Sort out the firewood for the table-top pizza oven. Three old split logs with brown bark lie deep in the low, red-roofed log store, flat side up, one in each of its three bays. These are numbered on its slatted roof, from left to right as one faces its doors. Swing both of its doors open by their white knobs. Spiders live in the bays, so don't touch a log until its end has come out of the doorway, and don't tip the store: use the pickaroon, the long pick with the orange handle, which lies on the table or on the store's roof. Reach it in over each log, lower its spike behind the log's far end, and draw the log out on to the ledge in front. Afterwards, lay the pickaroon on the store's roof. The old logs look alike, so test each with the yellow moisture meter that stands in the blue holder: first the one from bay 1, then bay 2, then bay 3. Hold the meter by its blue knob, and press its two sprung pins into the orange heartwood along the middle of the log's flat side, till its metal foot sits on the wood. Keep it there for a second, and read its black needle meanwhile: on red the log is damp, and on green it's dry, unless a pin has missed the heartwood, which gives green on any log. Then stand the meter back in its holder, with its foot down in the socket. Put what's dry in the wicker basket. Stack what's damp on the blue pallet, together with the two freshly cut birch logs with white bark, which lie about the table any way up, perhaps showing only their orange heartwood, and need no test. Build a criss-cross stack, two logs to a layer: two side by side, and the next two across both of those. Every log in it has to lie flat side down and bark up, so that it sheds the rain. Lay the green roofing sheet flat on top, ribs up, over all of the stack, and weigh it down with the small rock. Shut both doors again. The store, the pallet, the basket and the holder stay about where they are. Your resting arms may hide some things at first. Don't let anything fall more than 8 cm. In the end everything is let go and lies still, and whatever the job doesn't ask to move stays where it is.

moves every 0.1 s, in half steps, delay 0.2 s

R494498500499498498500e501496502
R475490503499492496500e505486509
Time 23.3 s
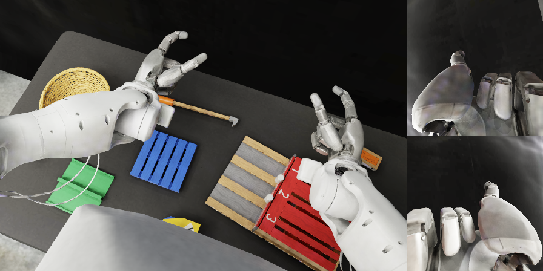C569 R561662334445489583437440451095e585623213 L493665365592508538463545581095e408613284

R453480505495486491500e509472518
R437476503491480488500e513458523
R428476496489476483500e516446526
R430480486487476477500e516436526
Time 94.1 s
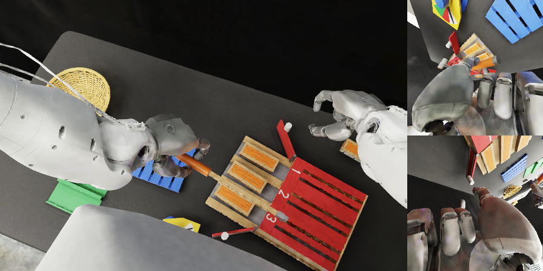C569 R563675328467594512466500406035e577579240 L493674301522596484551502586015e421562291

L530506499503510501490e513514506
L559510497506522500490e526530512
L584516491508530499490e537544514
L608518485508534499490e545558513
L621516481507534497490e551570510
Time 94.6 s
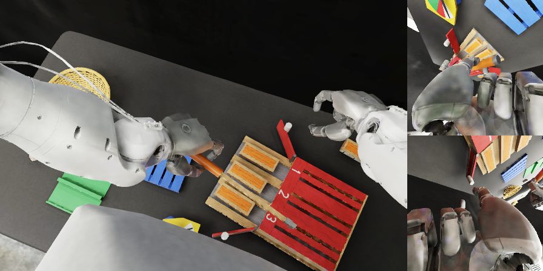C569 R563675328467594512466500406035e577579240 L504675301520597486562498578015e426568292

L631514478507530495490e553580505
L631512478507524495490e555588498
L623510481507518495490e554590490
L610510486503510497490e551590483
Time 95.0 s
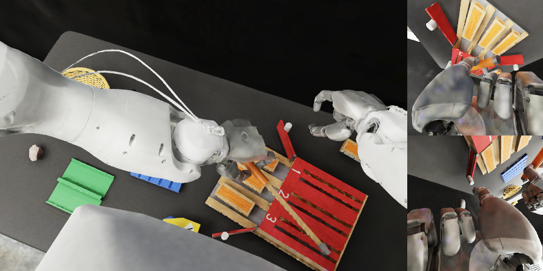C569 R563675328467594512466500406035e577579240 L532677298520597488578491562015e436584293

L593512490e546586476
L573518496496498501490e541580472
L552524497493494503490e534572470
L533524498491492505490e525558471
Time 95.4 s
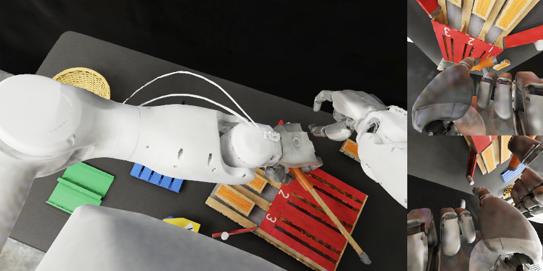C569 R563675328467594512466500406035e577579240 L551679298521597489580489559015e445599290

L519524499493492505490e519542476
L509516496494496502490e510524486
L503506497e502508495
hold
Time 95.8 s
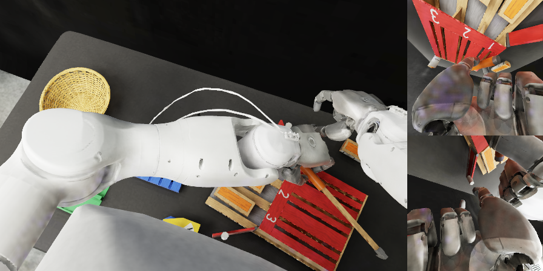C569 R563675328467594512466500406035e577579240 L557684298519597486577495564015e450611284

hold
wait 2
R505490496499498498500e499488498
R520464486499496496500e505462490
R538434470499496496500e510432475
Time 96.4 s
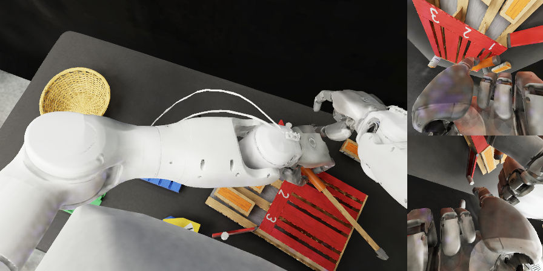C569 R563674327468594511467500406035e577575239 L558684298519597485577495564015e451611284

R556412455e510410460
R561400440e509402445
R558398433e505404436
R550410434503504503500e501418435
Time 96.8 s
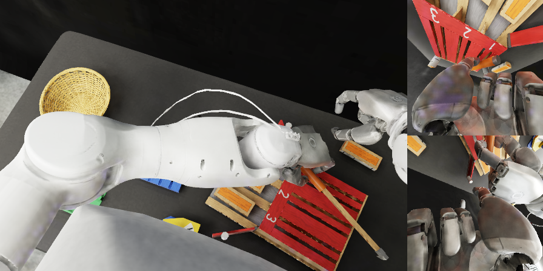C569 R573658317469595509469499405035e578561232 L558684298519597485577495564015e451611284

R536428443504506505500e500438444
R519456465e499464464
R506482489e501488485
hold
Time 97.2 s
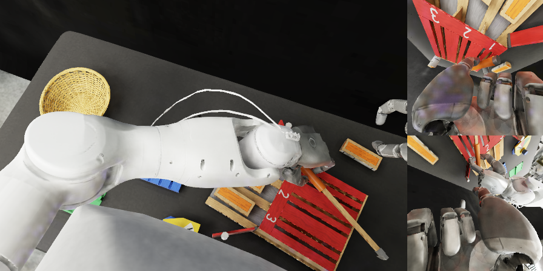C569 R581643305467594512467500406035e579548221 L558684298519597485577495564015e451611284

hold
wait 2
L500510500
L499520503502498499490
L500522500
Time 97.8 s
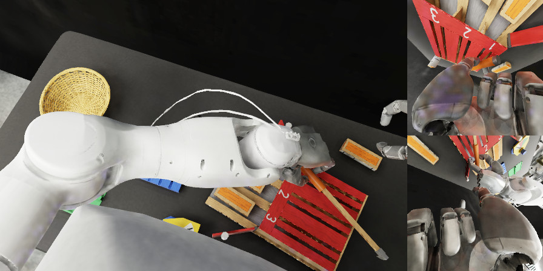C569 R581643305467594512466500406035e579547220 L558685298519597485577495564015e451612283

L500520500
L500518500
L500516500
L500514500
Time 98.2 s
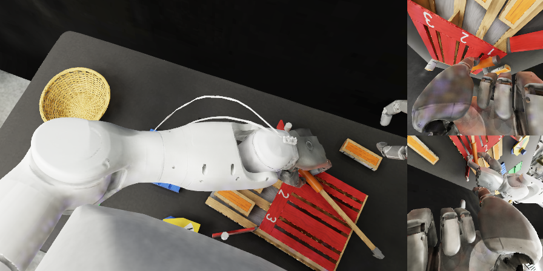C569 R581643305467594512466500406035e579547220 L558689298519597486576495565015e452614282

L502512499
L502506499
hold
L500500500500500500515
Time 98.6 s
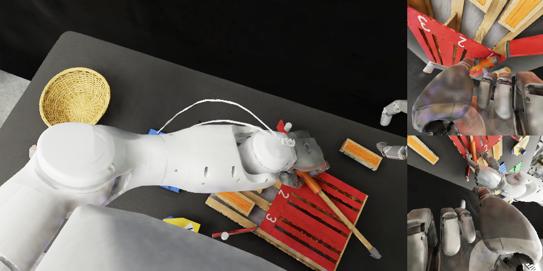C569 R581643305467594512466500406035e579547220 L558691298519597485576495565015e453615281

L500500500500500500515
L500500500500500500511
hold
hold
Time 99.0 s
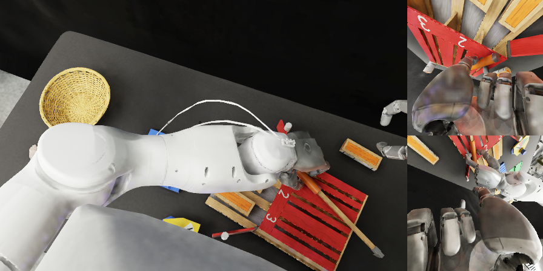C569 R581643305467594512466500406035e579547220 L558691298519597486576495565024e453615281

hold
hold
L500484500500500500508
L500470500500500500508
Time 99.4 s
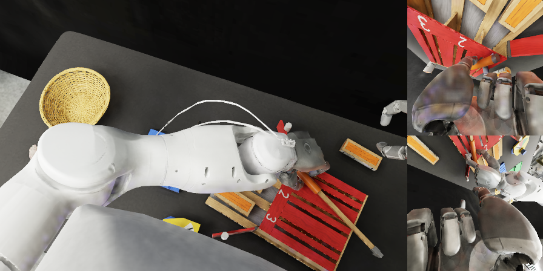C569 R581642305467594512466500406036e579547220 L558691298519597486576495565024e453614282

L498460505
L497454503
L498462505
L500476504e489500504
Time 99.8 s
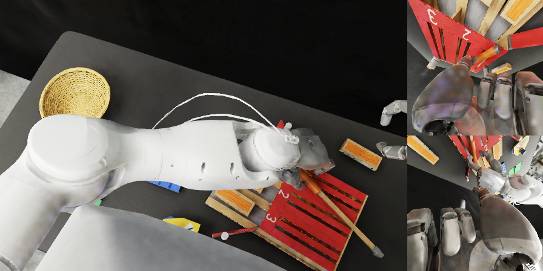C569 R581642305467594512466500406036e579547220 L558683298519597485577495564031e451612283

L499490503e494506500
hold
hold
hold
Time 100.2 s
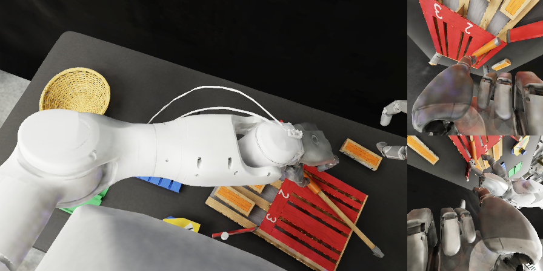C569 R581642305467594512466500406036e579547220 L558680298519597485576494564031e449611285

L494500500504504499500e495496504
L481498496510516498500e483484513
L462496491516532498500e470466522
L435500482521546498500e456450530
L402510473520556503500e444436532
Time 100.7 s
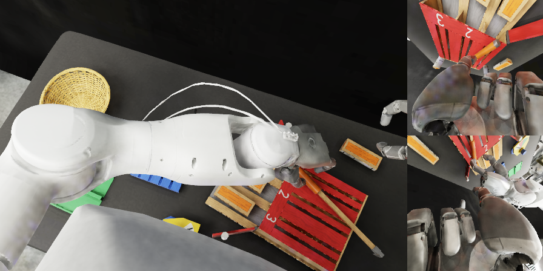C569 R581642305467594512466500406036e579547220 L554680296519598490584490553031e445606287

L365520462516562509500e434428529
L334522452507564512500e427424522
L315520447499562515500e424424514
L308510441493556515500e425428505
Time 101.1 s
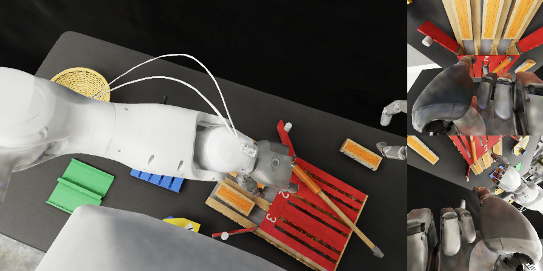C569 R581642305467594512466500406036e579547220 L526684287510599493599491508031e432593292

L317500435488546513500e428436497
L347490441485536510500e440450493
L382486449486528508500e454462492
L435490469493516503500e474478493
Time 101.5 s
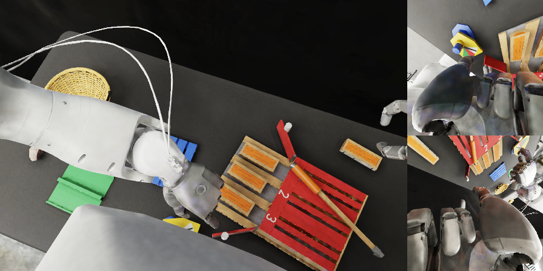C569 R581642305467594512466500406036e579547220 L487685272495599484596500472031e419581293

L479496491e490492497
L496498500
hold
hold
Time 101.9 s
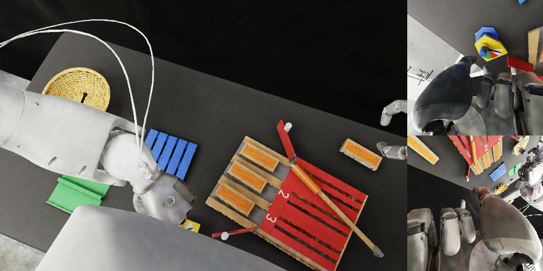C569 R581642305467594512466500406036e579547220 L479684269493598481594500465031e414577292

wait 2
L500510500
L498520501
L500524500
L500526500e527506505
L500524500e532502505
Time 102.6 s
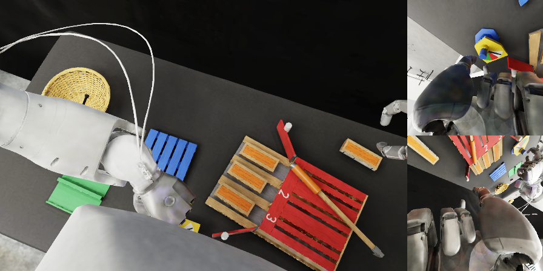C569 R581642305467594512466500406036e579547220 L478687269493598481594500465031e416579293

L500518500
L500518500
L502518499
L502514499
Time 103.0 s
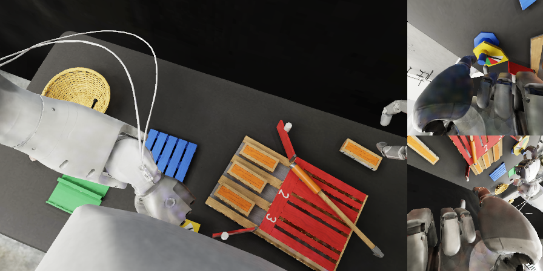C569 R581642305467594512466500406036e579547220 L478692269493598481594500465031e420580293

L502512499e522498502
L502506499e520494503
hold
L501500502499500498467
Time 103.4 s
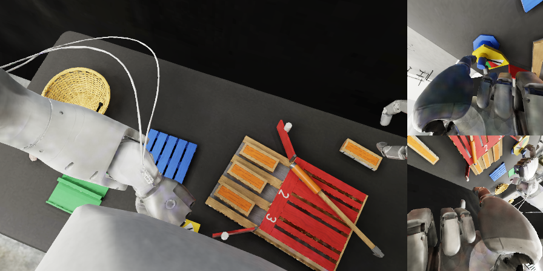C569 R581642305467594512466500406036e579547220 L478694269493598481594500465031e422581294

L501500502499500498467
L500500500500500500486
L500500500500500500486
L500500500500500500486
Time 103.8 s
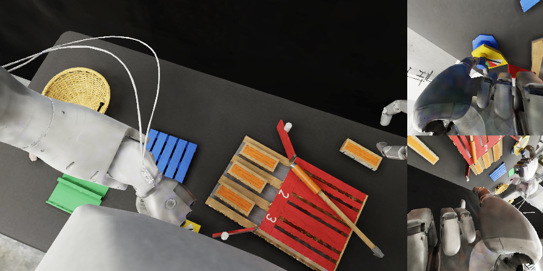C569 R581642305467594512466500406036e579547220 L478694269493598480594499465017e422580294

L500482500
L500462500
L501436502
L501418502
L501418504e490424485
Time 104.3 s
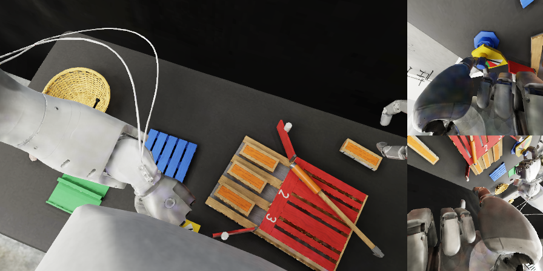C569 R581642305467594512466500406036e579547220 L478686268493598480594500465017e421574293

L501424504e497428482
L503446503
L501466502
L498484501
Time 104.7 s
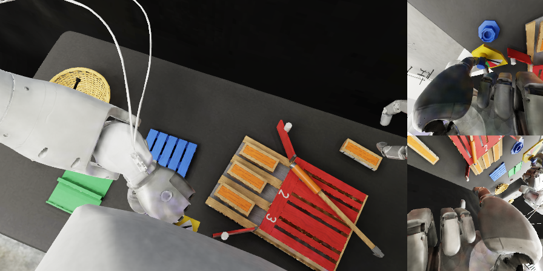C569 R581642305467594512466500406036e579547220 L479671269493598481594500465017e418563290

L500494500e507490497
Le510492498
hold
hold
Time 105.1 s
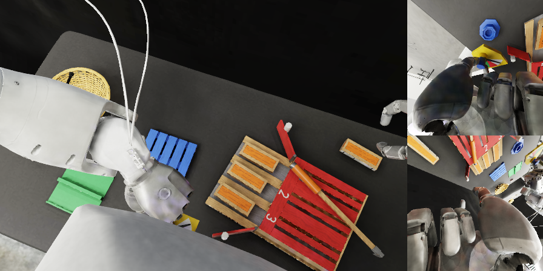C569 R581642305467594512466500406036e579547220 L478669269493598481594500465017e417560289

hold
L508502505500496500490e504502500
L531506520501484497490e512508504
L560514539503468497490e524516508
L584520558502456495490e534524511
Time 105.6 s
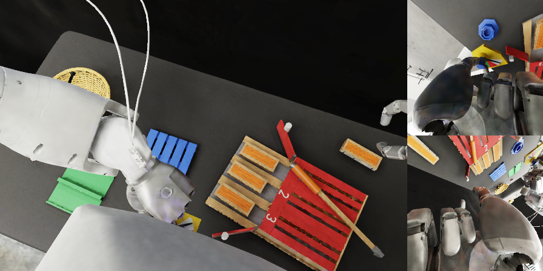C569 R581642305467594512466500406036e579547220 L481670271495598480595499470017e420561290

L598522572504446494490e543530511
L607526583504436494490e549536511
L610528593502430495490e553544510
L604530593500428496490e554548507
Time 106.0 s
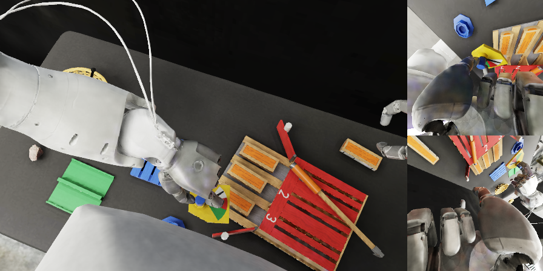C569 R581642305467594512466500406036e579547220 L502674287507598484599494512017e428567292

L592532589500430496490e555550503
L578532580497432499490e551550500
L561532564494436500490e548548497
L545532549493442503490e543544494
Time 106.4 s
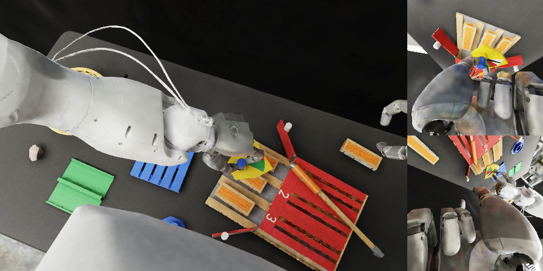C569 R581642305467594512466500406036e579547220 L521679305517598490582492557017e437575293

L530528534493454503490e534536493
L520522520493466503490e526528494
L512514508495480504490e516516496
L505506502498494501490e506506498
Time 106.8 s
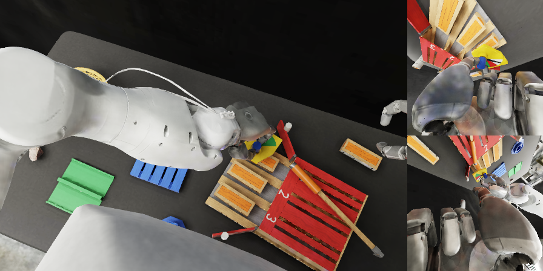C569 R581642305467594512466500406036e579547220 L530686316519598492551498586017e445584292

hold
hold
hold
hold
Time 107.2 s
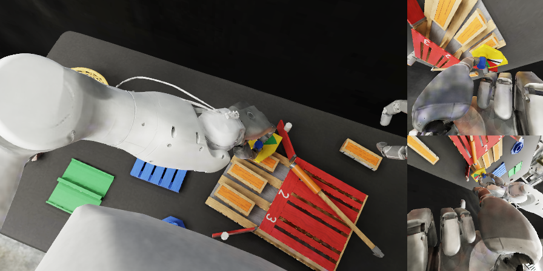C569 R581642305467594512466500406036e579547220 L530687316519598491548499588017e446586291

L500502500
L500506500501500497490
L500508500
L499508503
L501504502
L500504500
L500506500
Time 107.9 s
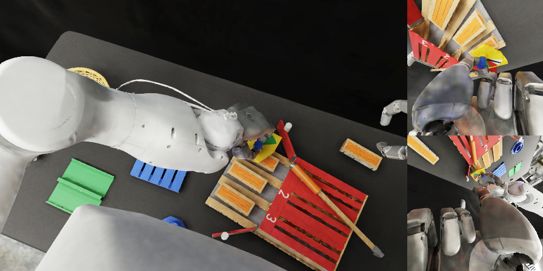C569 R581642305467594512466500406036e579547220 L530688316520598492548498588017e447587291

L499508498
L501508497
L500508500
L500508500
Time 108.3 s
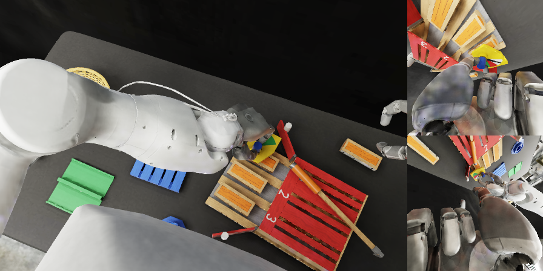C569 R581642305467594512466500406036e579547220 L530690316520598492548498588017e447588291

L500506500
L502504499e492512501
L500504500e492512501
L496506501
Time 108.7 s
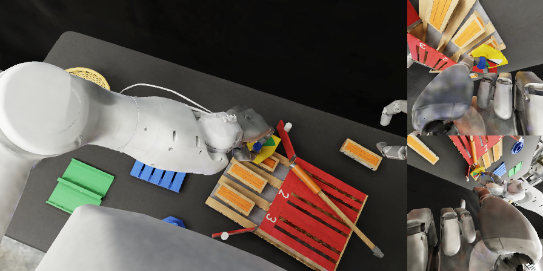C569 R581642305467594512466500406036e579547220 L530691316520598492548498588017e447589291

L498504501
L500504500
hold
L500504500
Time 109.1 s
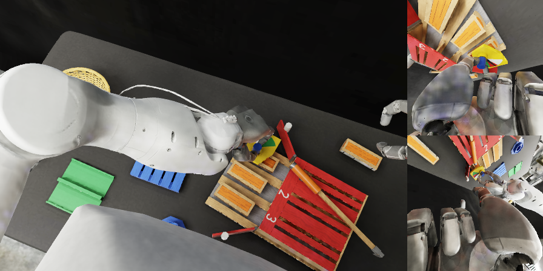C569 R581642305467594512466500406036e579547220 L530691316520598492548498588017e446590291

L498504501
L500500500
hold
hold
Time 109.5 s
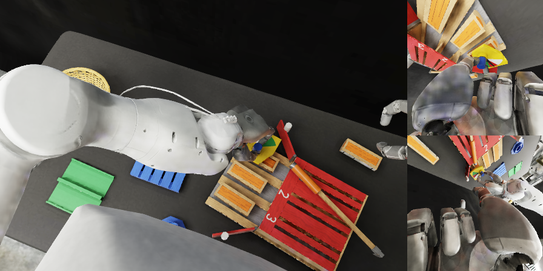C569 R581642305467594512466500406036e579547220 L530692316520598492548497588017e446590291

hold
hold
L498502501
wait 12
L500488500
L500476500
L501474502
L501476504
L501486504
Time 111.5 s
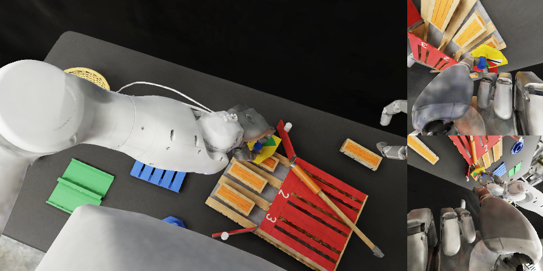C569 R581642305467594512466500406036e579547220 L530688316519598492548498587017e446588291

L501494502
hold
hold
hold
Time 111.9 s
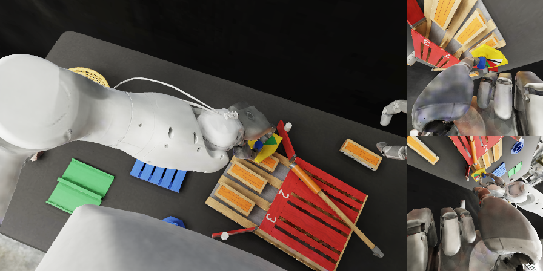C569 R581642305467594512466500406036e579547220 L530687316519598491548498587017e445586292

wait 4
L495502482e498496501
L482506443502504499490e494484502
L469506413502506499490e493476503
L471502430e494480502
L487500473e498492501
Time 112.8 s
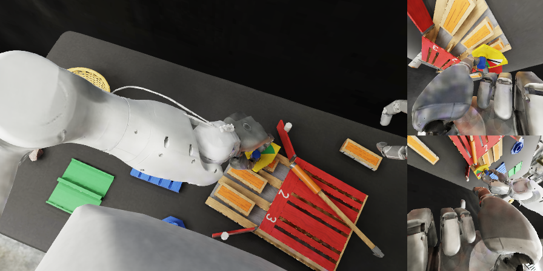C569 R581642305467594512466500406036e579547220 L527688305520598492550497587017e444585292

L499500496
hold
hold
hold
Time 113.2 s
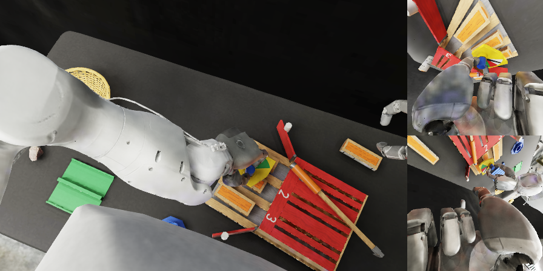C569 R581642305467594512466500406036e579547220 L525688301520598492550497586017e444583292

L500504500499502498490
L500506500
L500508500
L500506500
L501506497e514496497
L502506499e516496496
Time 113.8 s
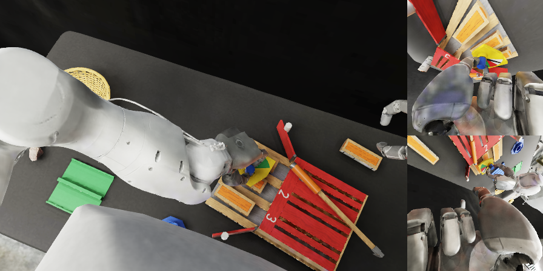C569 R581642305467594512466500406036e579547220 L525689302521597492551497586017e444584292

L502506499
L499506498
L501506497502502499490
L502506499
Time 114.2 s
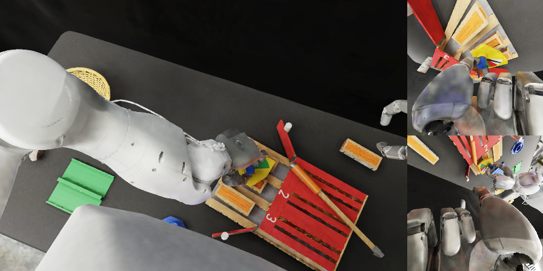C569 R581642305467594512466500406036e579547220 L525690302521597492551497586017e446584292

L500504500
L499504498
L499504498
hold
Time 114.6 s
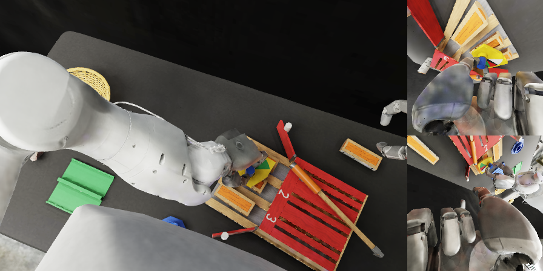C569 R581642305467594512466500406036e579547220 L525691302521597492551495586017e446584292

L500504500
L500504500
L499504498
L500500500
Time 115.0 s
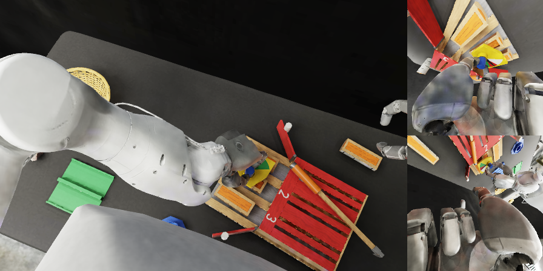C569 R581642305467594512466500406036e579547220 L525692302521597493551495586017e446585292

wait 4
L500502500
hold
hold
hold
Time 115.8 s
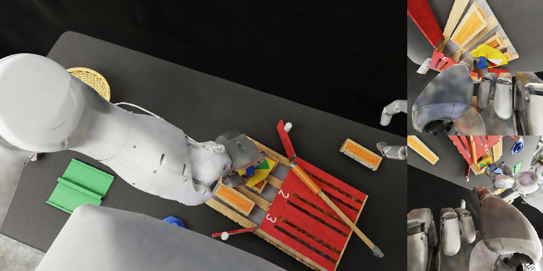C569 R581642305467594512466500406036e579547220 L525692302521597493551495586017e446585292

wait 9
L499488498
L499476498
L501474504
L501478504
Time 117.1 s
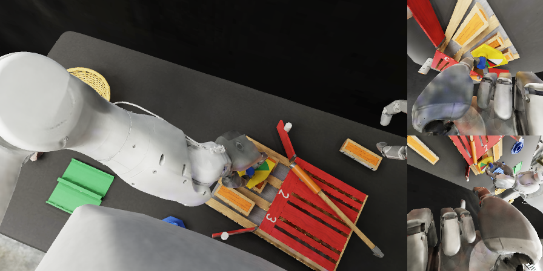C569 R581642305467594512466500406036e579547220 L525690301521597492552496585017e446583292

L501486504
L501494504
hold
hold
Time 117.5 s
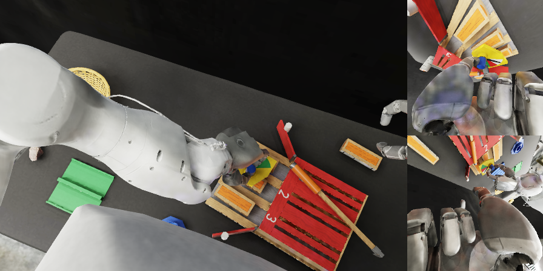C569 R581642305467594512466500406036e579547220 L525687302521598492552496586017e446580292

L497500480e512490498
L478504436499502498490e536468488
L453506415499500498490e556450479
L450502442e546458480
L477498479e520482490
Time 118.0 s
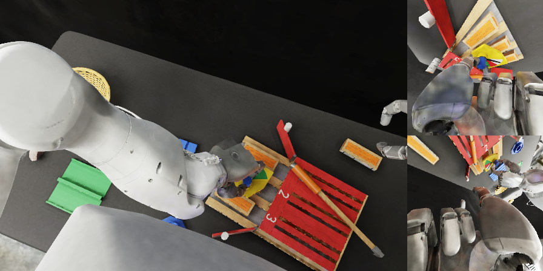C569 R581642305467594512466500406036e579547220 L519688290522597491551496586017e450577290

hold
hold
hold
hold
